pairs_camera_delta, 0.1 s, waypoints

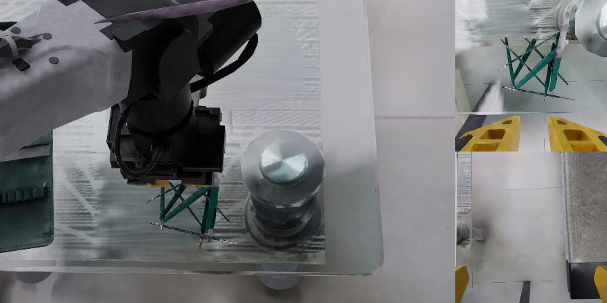R 390 -79 451, 7 -5 100, 100 3 -7, 94. L -49 23 663, 5 44 90, 100 2 -7, 20. Camera 696, -6 -44 -89

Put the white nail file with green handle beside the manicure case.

L: position x=+2 y=+7 z=+10 rotation rx=-0.6 ry=-0.3 rz=-0.4 grip=-1
